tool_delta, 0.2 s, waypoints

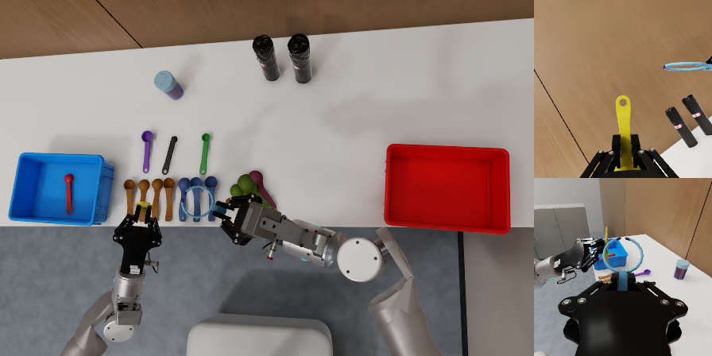R -189 619 59, -92 24 33, 34 0 94, 11. L -346 638 61, 36 -42 83, 86 51 -11, 12. Camera 861, -16 97 18, 99 17 0

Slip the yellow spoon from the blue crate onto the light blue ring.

R500500500500500500489 L501539506499519507488
